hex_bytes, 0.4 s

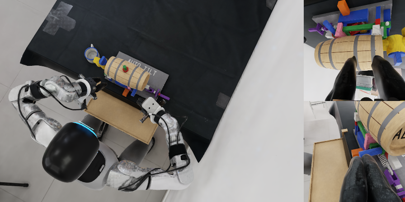R -44 1105 207, -68 42 60, 66 0 75, 0. L -189 1059 269, 54 75 39, -71 15 69, 21. Camera 1220, 0 98 19, 100 0 0

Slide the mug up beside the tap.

7FE7FC7FE800800800FFF7D68217DF82080476037B
